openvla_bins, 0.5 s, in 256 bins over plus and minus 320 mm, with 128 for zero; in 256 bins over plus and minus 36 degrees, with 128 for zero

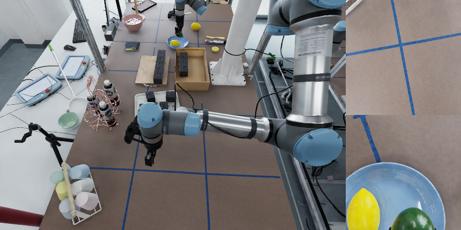R 57 -730 1639, 0 57 82, 42 -74 52, 51. L -80 167 802, -4 54 84, 24 -81 54, 88. Camera 1008, 0 -57 -82

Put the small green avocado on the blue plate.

128 136 138 128 128 128 50 128 128 128 128 128 128 255
